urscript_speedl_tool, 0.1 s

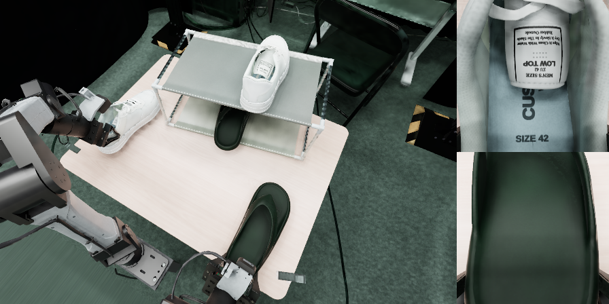R 27 674 35, 40 59 70, 86 1 -51, 85. L -377 627 412, 25 87 43, 89 -3 -45, 78. Camera 713, 0 88 47, 100 0 0

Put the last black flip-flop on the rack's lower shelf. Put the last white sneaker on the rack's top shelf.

speedl(in_tool([-0.006, 0.005, 0.007, 0.00, 0.00, 0.00]), a=5) # right
rq_move(141) # right
speedl(in_tool([-0.003, 0.003, 0.004, 0.05, 0.01, 0.03]), a=5) # left
rq_move(158) # left
